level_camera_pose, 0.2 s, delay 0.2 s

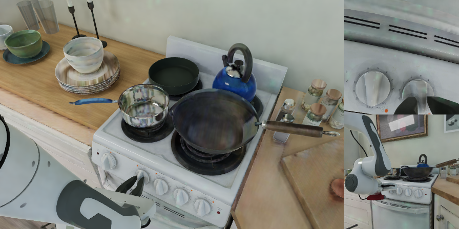R -111 756 439, 34 38 86, -94 17 30, 17. Camera 861, 0 72 69, 100 1 0
R472689360534538586406517530017

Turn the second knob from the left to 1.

R472689360535538586408529524011
